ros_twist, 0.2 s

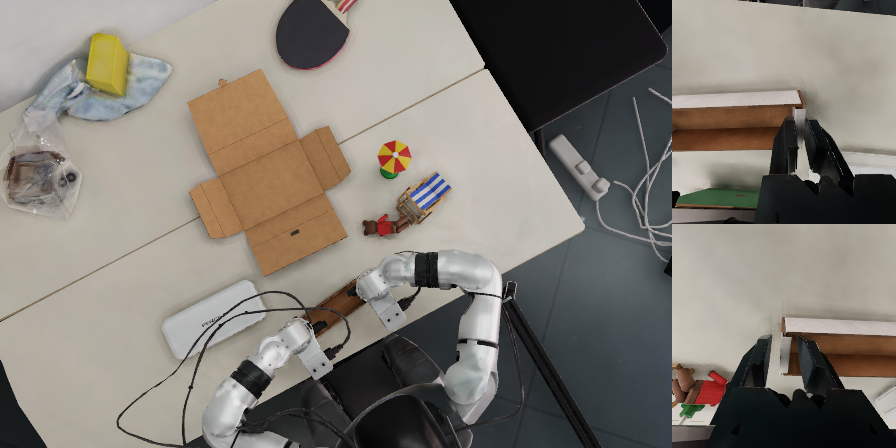R 233 -94 22, 0 0 -100, -7 100 0, 28. L 225 75 24, 0 0 -100, -8 100 0, 9. Camera 223 -8 1354, 12 -7 -99, -50 -87 0

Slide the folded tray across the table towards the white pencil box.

right_twist: {linear: {x: 0.000, y: 0.000, z: 0.000}, angular: {x: 0.00, y: 0.00, z: 0.00}}
right_gripper: {position: 0.030}
left_twist: {linear: {x: -0.003, y: -0.002, z: -0.001}, angular: {x: -0.01, y: 0.02, z: -0.03}}
left_gripper: {position: 0.005}
